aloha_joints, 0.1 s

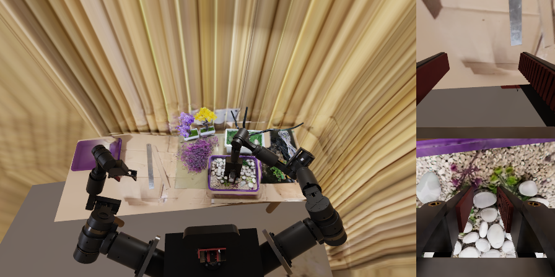R joints -42 71 61 -84 58 109 -111, 384 -143 46, -16 3 -99, 18 98 0, 31. L joints 50 72 -96 -113 -48 142 -49, 377 457 173, 1 -3 -100, -1 -100 3, 86. Camera -118 3 1385, 52 -1 -85, -5 -100 -2
[0.875, 1.260, -1.672, -1.979, -0.835, 2.472, -0.854, 1.00, -0.740, 1.238, 1.064, -1.472, 1.015, 1.895, -1.934, 0.36]

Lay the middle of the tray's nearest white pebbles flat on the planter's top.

[0.875, 1.260, -1.672, -1.979, -0.835, 2.472, -0.854, 1.00, -0.738, 1.239, 1.065, -1.472, 1.016, 1.898, -1.932, 0.00]
